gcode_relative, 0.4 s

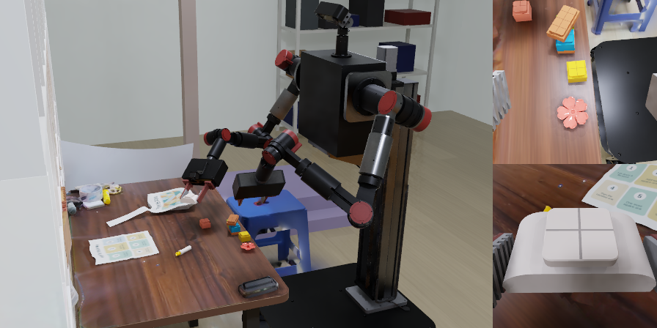R 508 -74 124, 61 59 -54, 62 -77 -14, 63. L 369 140 183, -7 -68 -73, -100 10 0, 69. Camera 946 1676 904, -32 -88 -34, -94 34 0

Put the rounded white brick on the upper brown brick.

T1 G91 G1 X-95.4 Y39.5 Z-36.8 A-3.5 B-5.9 C16.5 S51.6
T2 G91 G1 X0.0 Y0.0 Z0.0 A0.0 B0.0 C0.0 S68.7
